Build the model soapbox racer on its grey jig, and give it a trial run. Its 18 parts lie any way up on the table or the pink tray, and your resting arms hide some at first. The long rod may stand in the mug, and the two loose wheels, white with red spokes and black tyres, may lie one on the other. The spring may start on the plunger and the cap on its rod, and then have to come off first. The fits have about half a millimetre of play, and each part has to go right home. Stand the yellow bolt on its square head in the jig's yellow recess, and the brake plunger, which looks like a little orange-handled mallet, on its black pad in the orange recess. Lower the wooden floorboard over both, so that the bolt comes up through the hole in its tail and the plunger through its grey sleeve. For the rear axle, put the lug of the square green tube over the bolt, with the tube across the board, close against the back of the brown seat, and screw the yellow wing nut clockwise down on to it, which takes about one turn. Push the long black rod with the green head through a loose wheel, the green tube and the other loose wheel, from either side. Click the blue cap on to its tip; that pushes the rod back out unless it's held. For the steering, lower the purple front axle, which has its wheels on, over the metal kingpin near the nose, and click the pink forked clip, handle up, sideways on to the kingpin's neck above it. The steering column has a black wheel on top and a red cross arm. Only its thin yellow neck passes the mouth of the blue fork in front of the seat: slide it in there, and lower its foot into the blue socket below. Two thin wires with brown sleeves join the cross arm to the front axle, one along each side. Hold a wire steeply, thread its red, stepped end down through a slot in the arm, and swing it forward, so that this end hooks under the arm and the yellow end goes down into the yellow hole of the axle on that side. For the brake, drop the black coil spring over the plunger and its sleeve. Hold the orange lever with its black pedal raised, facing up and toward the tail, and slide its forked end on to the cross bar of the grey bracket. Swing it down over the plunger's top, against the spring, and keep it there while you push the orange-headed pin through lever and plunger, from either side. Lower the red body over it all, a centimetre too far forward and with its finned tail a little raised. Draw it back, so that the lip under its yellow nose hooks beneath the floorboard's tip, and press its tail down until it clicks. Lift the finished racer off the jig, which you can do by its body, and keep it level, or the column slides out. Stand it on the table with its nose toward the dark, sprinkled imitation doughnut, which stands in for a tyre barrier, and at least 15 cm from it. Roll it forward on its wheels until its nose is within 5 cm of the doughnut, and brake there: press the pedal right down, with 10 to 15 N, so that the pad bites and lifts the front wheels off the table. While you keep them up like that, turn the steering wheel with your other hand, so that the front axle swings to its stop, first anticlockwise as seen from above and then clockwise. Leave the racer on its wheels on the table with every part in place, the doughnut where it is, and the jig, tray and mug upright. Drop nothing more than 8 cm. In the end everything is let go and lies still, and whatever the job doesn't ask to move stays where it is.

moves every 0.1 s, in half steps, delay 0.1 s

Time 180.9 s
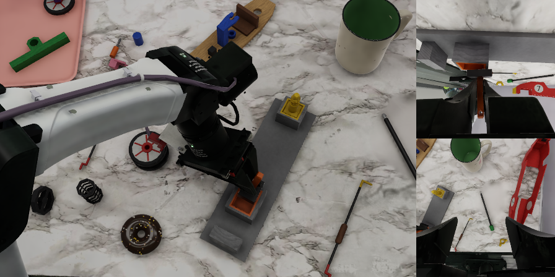C565 R577606322504569572600497496087 L512648300529593476544509589010

L487490482492498503491
L492490489
L496494495
hold
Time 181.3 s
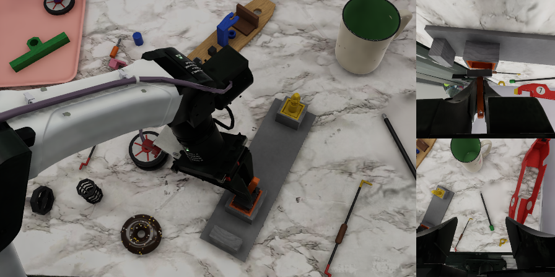C565 R577606322504569572600497496087 L510647298528592473543513589010

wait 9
L501504502
L502504499502502503491
L502508499502502506491
L500510500503504508491
L500514503503502508491
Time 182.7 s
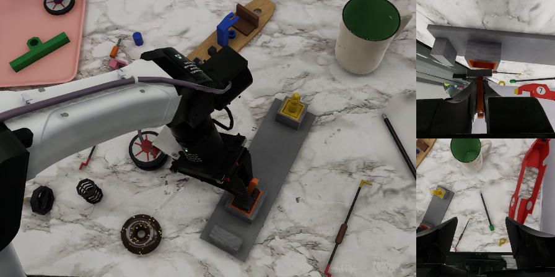C565 R577606322504569572600497496087 L510647298528592472543514589010

L500516503504502509491
L501518502502502509491
L501520502502502509491
L503520500500502507491
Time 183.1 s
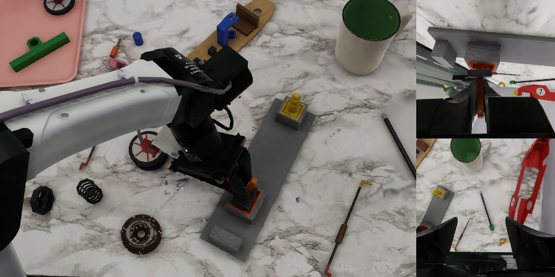C565 R577606322504569572600497496087 L509647298527593473543513589010

L503520500502502506491
L503516500
L503516500
L503516500
L504516499
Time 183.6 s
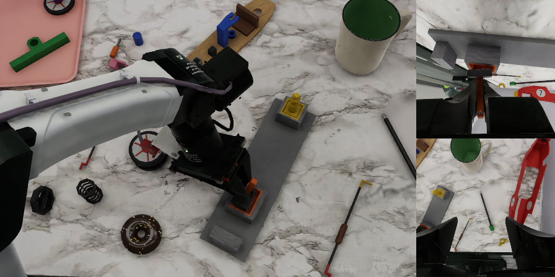C565 R577606322504569572600497496087 L509648298526593473543514589010

L504514499
L504510502
L504504505
L502504506
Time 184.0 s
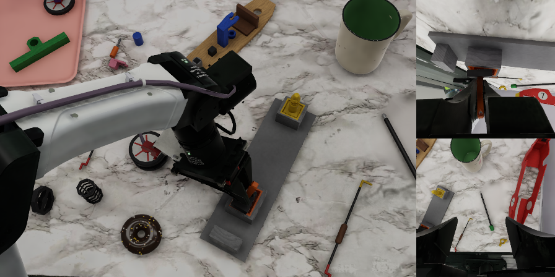C565 R577606322504569572600497496087 L510650297524593473544514589010

L502504506
L502504506
L501504504
L500502503
L500502503
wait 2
L501502504
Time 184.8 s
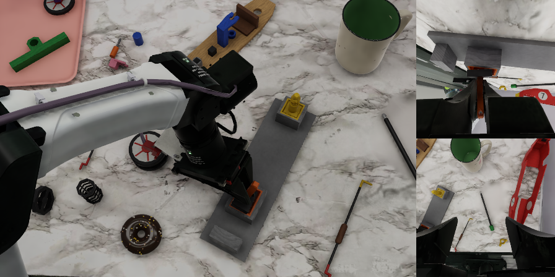C565 R577606322504569572600497496087 L510650298524593473544515589010

L502504506499500498491
L505504506498498497491
L506506508498498494491
L508506507498500494491
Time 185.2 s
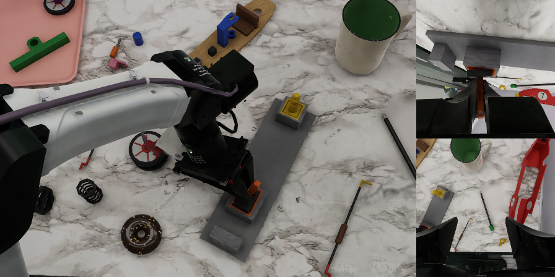C565 R577606322504569572600497496087 L510650298525593472543515589010

L508506507501500492491
L509506508502500489491
L506504505505500486491
L505506506506502481491
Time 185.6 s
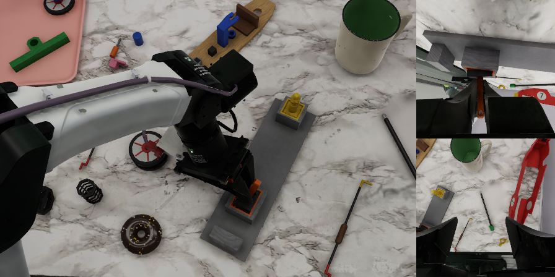C565 R577606322504569572600497496087 L511650298526592471543516589010

L505508504508502477491
L505508506512502476491
L505506506514502475491
L504506505515502476491
